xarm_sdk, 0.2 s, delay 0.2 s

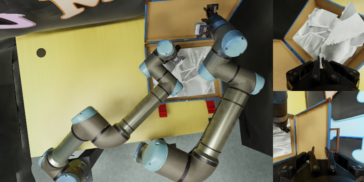R 720 -507 458, 65 -4 -76, 76 -6 65, 44. L 617 -399 135, 3 -27 -96, -57 79 -24, 9. Camera 397 -154 1379, 4 -1 -100, -15 -99 0
right.set_servo_cartesian([719.6, -507.3, 457.9, 139.7, -0.2, 85.8])
right.set_gripper_position(426)
left.set_servo_cartesian([616.5, -399.1, 135.5, -165.9, -7.6, -146.2])
left.set_gripper_position(88)

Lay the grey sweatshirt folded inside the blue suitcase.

right.set_servo_cartesian([803.5, -502.5, 504.6, 140.1, -0.1, 85.8])
left.set_servo_cartesian([611.8, -426.4, 97.3, -165.6, 1.8, -141.2])
left.set_gripper_position(0)
